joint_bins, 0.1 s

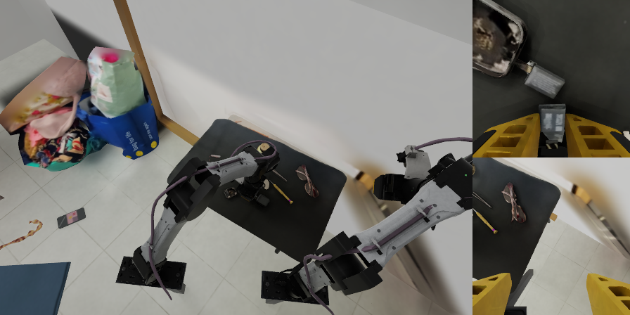R joints -54 89 109 -93 -23 -49, 224 -426 323, 48 1 -88, -1 -100 -1, 60. L joints -43 130 98 -58 1 -104, 311 -69 16, 0 0 -100, 87 -49 0, 18. Camera -100 -32 930, 53 3 -85, 9 -100 2

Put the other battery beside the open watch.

128 128 128 128 128 128 163 128 128 128 128 128 128 42
